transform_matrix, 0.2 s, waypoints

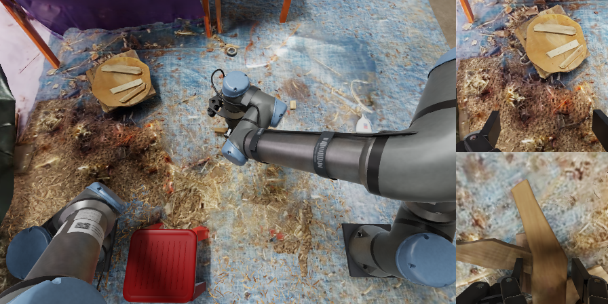R 431 -17 35, -3 -1 -100, 91 -42 -2, 50. L 370 542 472, 45 1 -89, 4 -100 1, 88. Camera 73 0 821, 33 1 -95, 2 -100 -1
right matrix: 0.423 0.906 -0.028 0.431 0.906 -0.423 -0.010 -0.017 -0.021 -0.022 -1.000 0.035; gripper: 0.050
left matrix: 0.892 0.036 0.450 0.370 0.036 -0.999 0.008 0.542 0.450 0.009 -0.893 0.472; gripper: 0.088

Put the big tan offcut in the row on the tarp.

right matrix: 0.423 0.906 -0.022 0.431 0.906 -0.423 -0.017 -0.017 -0.025 -0.013 -1.000 0.035; gripper: 0.009
